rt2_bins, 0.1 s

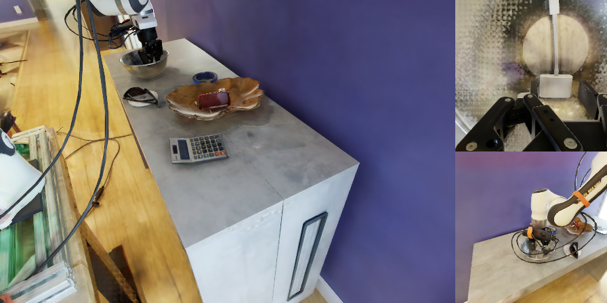R 493 510 29, 1 0 -100, 77 64 1, 52. Camera 207 -534 437, 38 66 -65, 84 -54 -6

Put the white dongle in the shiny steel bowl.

0 127 130 142 127 128 128 67
